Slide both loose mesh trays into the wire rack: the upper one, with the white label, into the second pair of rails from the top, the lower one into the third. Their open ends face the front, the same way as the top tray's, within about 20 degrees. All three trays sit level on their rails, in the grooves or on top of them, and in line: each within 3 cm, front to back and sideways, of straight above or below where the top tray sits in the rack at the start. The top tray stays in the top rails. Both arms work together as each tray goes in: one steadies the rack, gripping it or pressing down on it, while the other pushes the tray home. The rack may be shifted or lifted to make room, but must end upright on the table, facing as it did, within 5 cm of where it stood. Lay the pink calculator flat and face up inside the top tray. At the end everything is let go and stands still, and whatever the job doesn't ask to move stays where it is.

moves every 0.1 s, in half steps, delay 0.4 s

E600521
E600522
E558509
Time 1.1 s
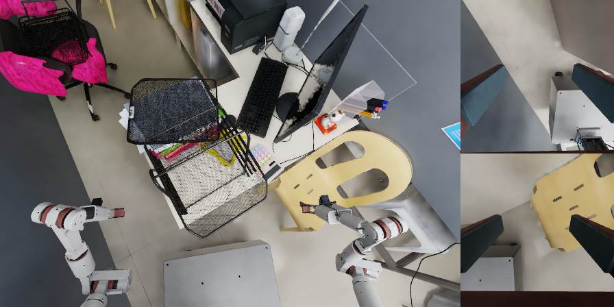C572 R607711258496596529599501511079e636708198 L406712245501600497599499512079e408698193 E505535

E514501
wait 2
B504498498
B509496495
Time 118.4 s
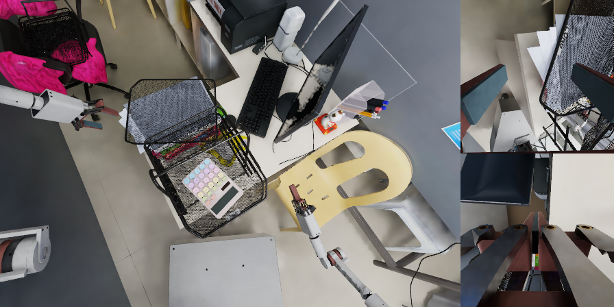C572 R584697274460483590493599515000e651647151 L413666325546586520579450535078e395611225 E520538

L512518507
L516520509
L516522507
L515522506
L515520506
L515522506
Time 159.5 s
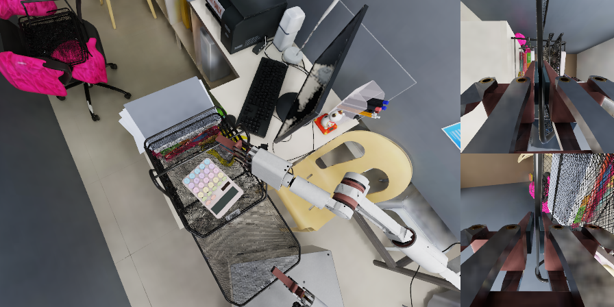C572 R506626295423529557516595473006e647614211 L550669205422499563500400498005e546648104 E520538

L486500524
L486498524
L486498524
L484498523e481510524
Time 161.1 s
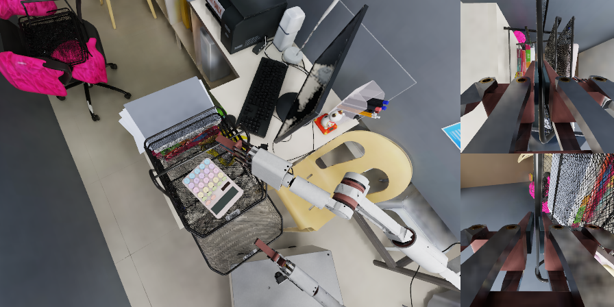C572 R506626295423529557516595473006e647614211 L537669226422499563500400499005e536653120 E520538

L486498524
L484498523e480504528
L484498523e478504532
L483496525
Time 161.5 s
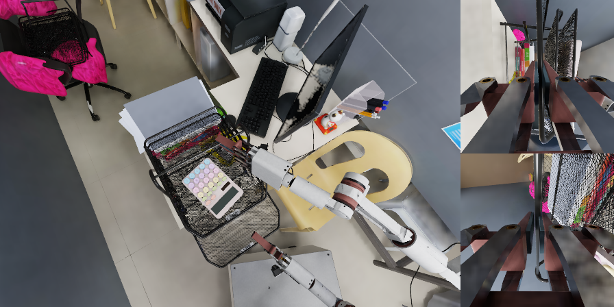C572 R506626295423529557516595473006e647614211 L535668231422499563499400498005e533654124 E520538

L486498524
L485498526
L485498526
L486498524
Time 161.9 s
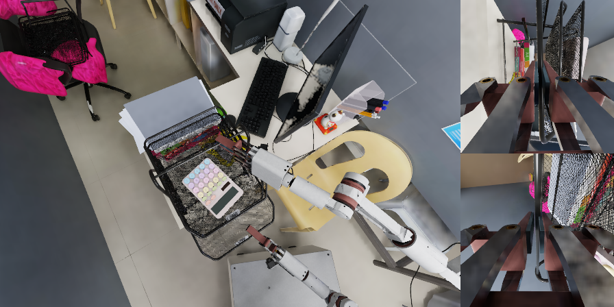C572 R506626295423529557516595473006e647614211 L532669235422499563500400499005e531655128 E520538

L491498514e483502521
L492498512e482502523
L491496518
L492496516
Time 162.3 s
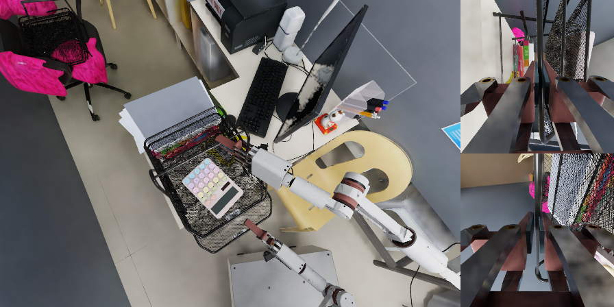C572 R506626295423529557516595473006e647614211 L529668241422499563499400498005e529655132 E520538

L491498514
L490500515
L491498514
L493498510
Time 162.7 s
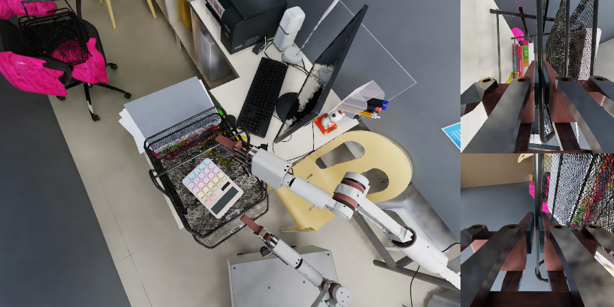C572 R506626295423529557516595473006e647614211 L528668244422499563499400498005e527655135 E520538

L493498510e487500518
L495498511e486500520
L494498513
L496498509
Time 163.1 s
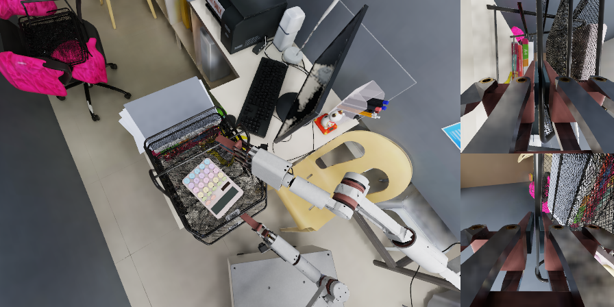C572 R506626295423529557516595473006e647614211 L526668246422499563499400498005e526655137 E520538

L495498506
L495498506
L497500505
L497500505
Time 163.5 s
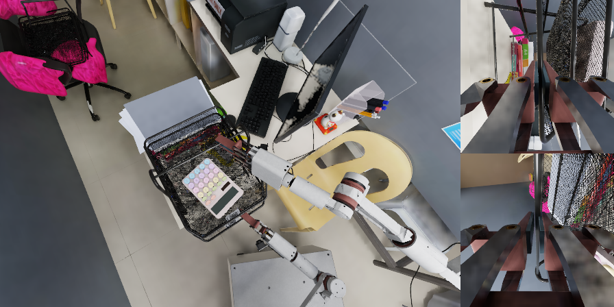C572 R506626295423529557516595473006e647614211 L524668248422499563500400498005e524655140 E520538

L497500505
L497500505
L496500505e489498513
L496500505e489498513
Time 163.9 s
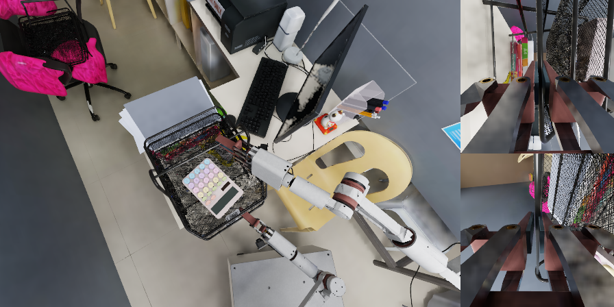C572 R506626295423529557516595473006e647614211 L524668249422499563500400498005e524655141 E520538

L496498505
hold
L498500504
L498502504
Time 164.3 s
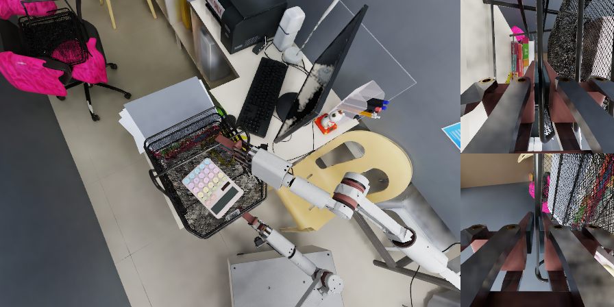C572 R506626295423529557516595473006e647614211 L523669251422499563500400499005e523654142 E520538

L498502504
L498502504
L498500504
L498502504
hold
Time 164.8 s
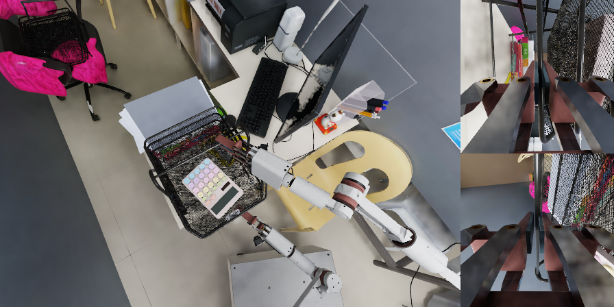C572 R506626295423529557516595473006e647614211 L523669251422499563500400498005e522654143 E520538

hold
hold
hold
R502500501500500500537 L500498500500500500527
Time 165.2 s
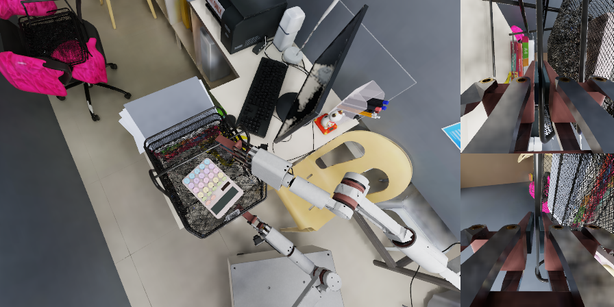C572 R506626295423529557516595473006e647614211 L523670252422499563500400498005e522654143 E520538

R500498500500500500537 L500498500500500500527
R500498500500500500530 L500500500500500500521
R500500500500500500511 L500500500498500499505
hold
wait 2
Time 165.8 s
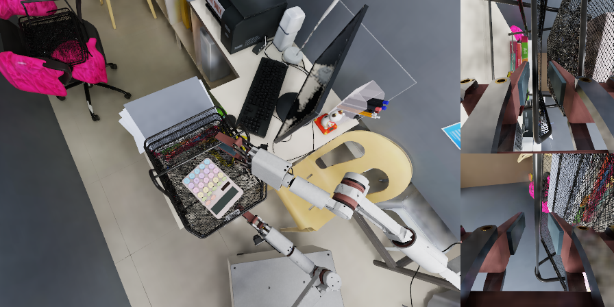C572 R506626294423529557516595473041e647614211 L523669252422499563500400498029e522654143 E520538

hold
R508496493 L504500491
R515492487 L511500481
R518490486 L513500478
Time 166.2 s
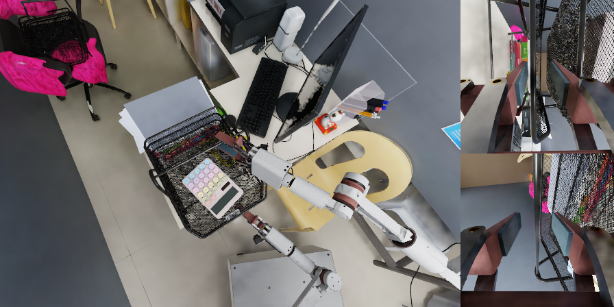C572 R506626294423529557516595473041e647615210 L523668252422499563499400497030e522654143 E520538

R520490487 L513498478
R520492487 L513498478
R520492487 L513498478
R512496493 L509500486
R510494494 L508500488
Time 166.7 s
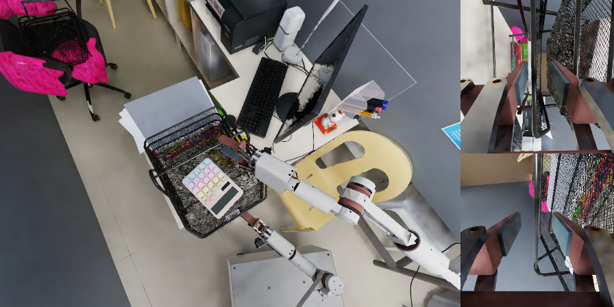C572 R508625291423530557517595474041e650617210 L524668248422499563500400498030e523655141 E520538

R513494491 L509498486
R512494490 L509500486
R511496492 L508500488
R512494495 L508498488
